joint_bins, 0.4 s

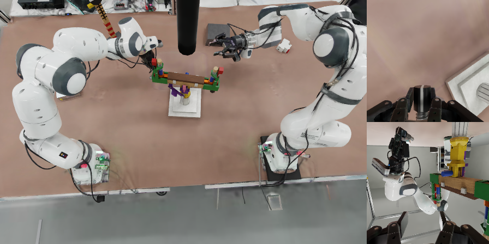R joints -16 30 25 -118 79 87 35, 459 -172 294, -30 94 15, -95 -30 -2, 54. L joints -32 29 -2 -111 -30 135 21, 471 132 88, -21 -29 -93, -49 -79 36, 28. Camera -177 11 1164, 29 -1 -96, -6 -100 0

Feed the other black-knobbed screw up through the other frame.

128 128 128 128 128 128 128 165 135 131 131 138 107 74 71 1
